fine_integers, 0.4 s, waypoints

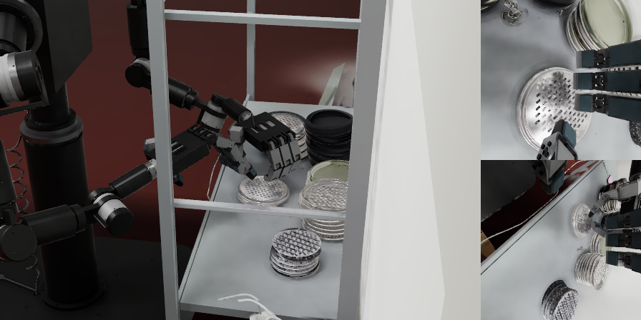R 348 -69 155, 19 20 -96, -97 -10 -22, 99, tips -110 -46 142, -149 -159 136, -124 -181 134, -97 -199 128. L 496 105 57, 0 1 -100, 98 -17 0, 26, tips -111 69 128, -97 99 127, -74 117 127, -52 136 118. Camera 724 -1756 1183, -13 86 -49, 99 15 0
34823,-6852,15504,-21489,18929,-216,9913,-10954,-4580,14228,-14870,-15942,13590,-12448,-18143,13427,-9744,-19894,12763,49626,10452,5728,-24019,-20167,-88,2592,-11073,6872,12839,-9748,9895,12710,-7379,11732,12708,-5159,13594,11803

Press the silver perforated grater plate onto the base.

35195,-6905,15605,-21477,18966,-255,9820,-10869,-4578,14237,-14838,-15902,13573,-12435,-18122,13403,-9723,-19868,12775,49943,10598,4416,-23961,-20142,-86,2385,-11069,6954,12770,-9665,9785,12643,-7291,11607,12640,-5075,13474,11780
